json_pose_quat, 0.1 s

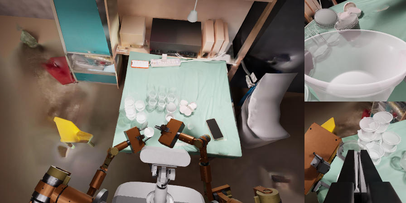R 414 27 272, 39 78 -49, 90 -43 4, 0. L 429 86 93, 60 -75 -27, -78 -47 -42, 63. Camera 26 39 1441, 43 3 -90, 10 -100 2
{"right": {"position": [0.414, 0.027, 0.272], "rotation": [0.256, -0.724, -0.470, -0.435], "gripper": 0.000}, "left": {"position": [0.429, 0.086, 0.093], "rotation": [0.133, 0.621, -0.499, 0.589], "gripper": 0.063}}

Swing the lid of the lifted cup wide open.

{"right": {"position": [0.414, 0.027, 0.269], "rotation": [0.255, -0.726, -0.470, -0.432]}, "left": {"position": [0.427, 0.084, 0.091], "rotation": [0.136, 0.622, -0.498, 0.589], "gripper": 0.056}}
